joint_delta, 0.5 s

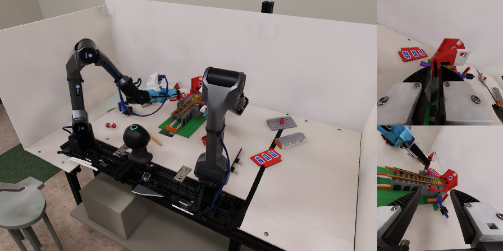R joints 3 91 -40 -75 -46 3, 369 -86 288, 55 75 -36, 74 -23 64, 70. L joints -42 100 -35 -39 -47 -12, 397 90 246, 93 -19 -31, -1 -87 49, 16. Camera -543 -509 840, 71 40 -57, 49 -87 0

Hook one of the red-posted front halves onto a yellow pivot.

R500500500500500500501 L502504500511503491484
